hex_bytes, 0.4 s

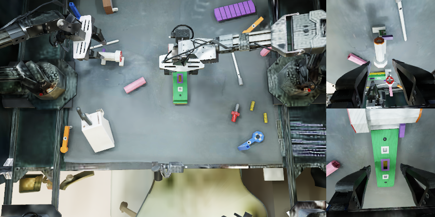R 55 973 319, 0 100 5, 100 0 -1, 62. L -228 929 389, 35 94 -2, 10 -1 100, 44. Camera 1039, -1 98 18, 100 1 0

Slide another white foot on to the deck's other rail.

8038007FA8008008000018047F68058008008004E1
